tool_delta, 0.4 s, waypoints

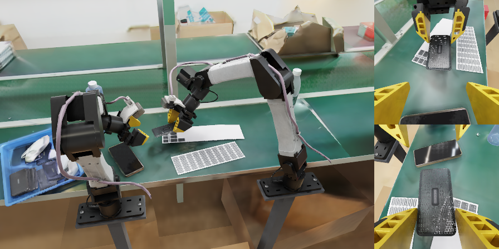R -52 651 773, -61 73 -31, -37 8 93, 55. L -166 632 721, 73 57 37, 46 -1 -89, 83. Camera 754, 0 64 77, 100 0 0

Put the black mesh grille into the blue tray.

R529498494503507486490 L498506503500499499501
